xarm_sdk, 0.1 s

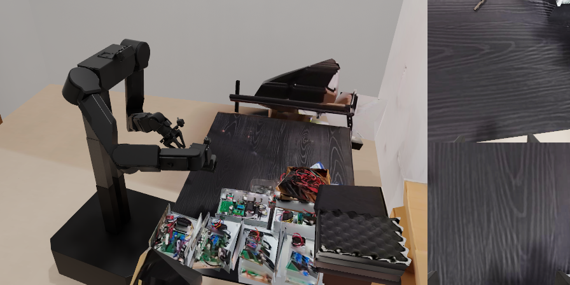R 618 -111 187, -7 46 -89, 99 13 -1, 69. L 453 -5 187, 74 -5 -67, 4 -99 13, 37. Base. Camera 1168 -1337 1244, -32 76 -56, 92 38 0
right.set_servo_cartesian([618.0, -110.6, 186.9, -179.6, -27.5, 97.4])
right.set_gripper_position(584)
left.set_servo_cartesian([452.9, -5.0, 186.6, 168.9, -47.2, 10.7])
left.set_gripper_position(316)
base.move(0.0, 0.0, 0.0)

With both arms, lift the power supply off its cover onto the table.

right.set_servo_cartesian([618.0, -110.7, 186.9, -179.6, -27.5, 97.3])
right.set_gripper_position(592)
left.set_servo_cartesian([452.7, -5.1, 186.6, 168.9, -47.2, 10.8])
left.set_gripper_position(318)
base.move(9.6, -3.4, 0.0)
